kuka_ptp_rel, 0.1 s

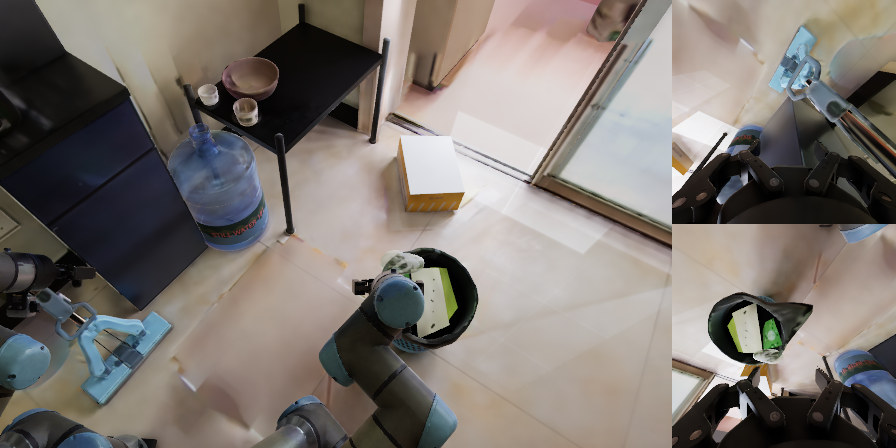R joints 45 -128 111 -97 -71 -41, 376 -365 443, 51 -2 -86, -2 100 -4, 87. L joints 73 -126 112 -103 -82 -16, 377 369 422, 45 1 -89, -2 100 0, 88. Camera -17 -273 1278, 55 3 -83, 5 -100 0

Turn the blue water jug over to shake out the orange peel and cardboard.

R: PTP_REL {A1 1.63, A2 1.03, A3 0.25, A4 -2.66, A5 -0.29, A6 -3.22}
